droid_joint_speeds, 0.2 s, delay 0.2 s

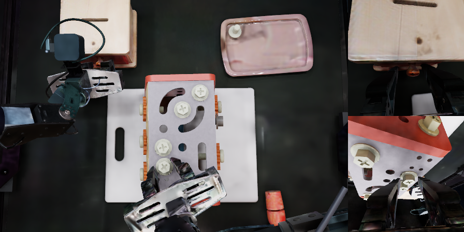R joints 16 23 -15 -29 79 -94, -29 26 179, 43 20 -88, -41 91 1, 31. L joints 10 5 47 -108 -47 41, 200 181 50, 70 -9 -71, 2 -99 14, 39. Camera 1 4 698, 12 1 -99, 0 -100 -1

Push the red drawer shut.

[0.00, 0.00, 0.00, 0.00, 0.00, 0.00, 1.00, 0.00, 0.00, 0.00, 0.00, 0.00, 0.00, 0.34]
